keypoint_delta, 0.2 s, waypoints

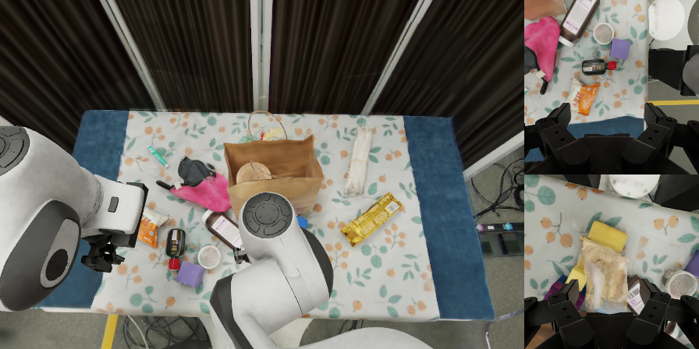R -1 759 116, 0 100 -1, -98 -1 -21, 70. L -264 597 130, -2 100 -2, -8 -2 -100, 85. Camera 898, -1 92 38, 100 2 0

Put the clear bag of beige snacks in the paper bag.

R499522501505499503496499501
